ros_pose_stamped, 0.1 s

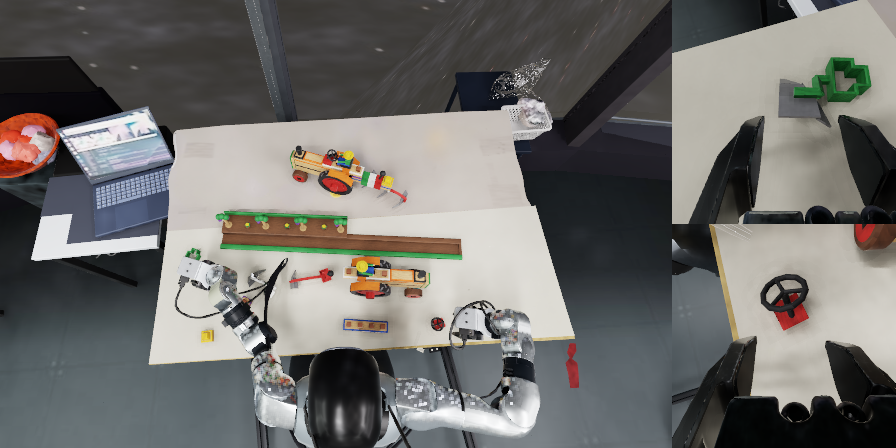R 161 -304 68, 10 49 -87, 99 -17 2, 47. L 327 423 56, 29 70 -65, 94 -35 3, 48. Camera 77 4 1031, 37 1 -93, -3 -100 -2
right_pose: {position: {x: 0.1606, y: -0.3038, z: 0.0681}, orientation: {x: -0.737, y: -0.625, z: -0.202, w: 0.158}}
right_gripper: {position: 0.0475}
left_pose: {position: {x: 0.3274, y: 0.4227, z: 0.0556}, orientation: {x: -0.743, y: -0.522, z: -0.353, w: 0.226}}
left_gripper: {position: 0.0477}

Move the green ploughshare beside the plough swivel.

right_pose: {position: {x: 0.1660, y: -0.3014, z: 0.0700}, orientation: {x: -0.703, y: -0.670, z: -0.177, w: 0.161}}
right_gripper: {position: 0.0476}
left_pose: {position: {x: 0.3272, y: 0.4229, z: 0.0556}, orientation: {x: -0.742, y: -0.523, z: -0.354, w: 0.225}}
left_gripper: {position: 0.0485}
